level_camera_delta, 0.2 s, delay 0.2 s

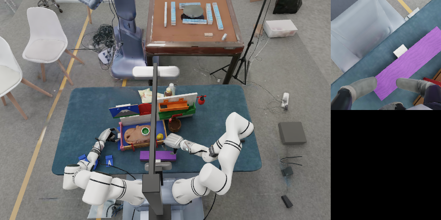R 18 1132 399, -25 91 -32, -77 1 63, 26, tips 2 97 122, -13 120 150, -15 79 83, -30 81 74, -49 81 77. L -327 1256 552, 91 38 17, -20 2 98, 35, tips 5 91 124, 27 123 146, 27 71 84, 38 80 72, 51 86 60. Camera 1290, 0 85 52, 100 0 0

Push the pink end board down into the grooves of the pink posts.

R500500500500500500507t500500500i500500500r500500500l500500500 L500501499499500501511t500500500i500500500m500500500r500500500
